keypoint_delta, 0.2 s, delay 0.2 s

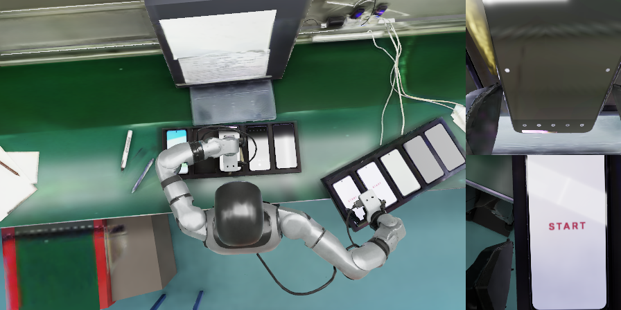R 427 1166 15, -23 88 42, 87 0 48, 79. L -10 1205 231, -1 97 24, -100 0 -5, 76. Camera 1257, 0 99 15, 100 0 0

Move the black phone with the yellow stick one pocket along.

R500500500496500498504500502 L506507502511499500483500501
